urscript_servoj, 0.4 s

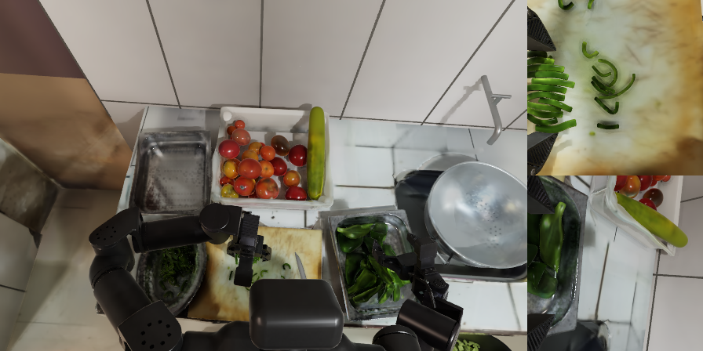R joints 20 -9 -30 -154 10 68 52, 381 -336 150, 80 21 -56, 26 -97 2, 103. L joints -69 46 -85 -121 -26 -18 -89, 309 97 62, 3 3 -100, 7 100 3, 88. Camera 4 47 1186, 48 2 -88, 7 -100 2
servoj([0.3535, -0.1495, -0.5153, -2.6816, 0.1662, 1.1912, 0.9132]) # right
rq_move(0) # right
servoj([-1.1980, 0.8014, -1.4896, -2.1189, -0.4483, -0.3221, -1.5456]) # left
rq_move(37) # left

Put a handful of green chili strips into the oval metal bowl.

servoj([-1.4329, 1.1481, -1.7178, -2.1548, -0.5436, -0.5895, -1.3615]) # left
rq_move(41) # left
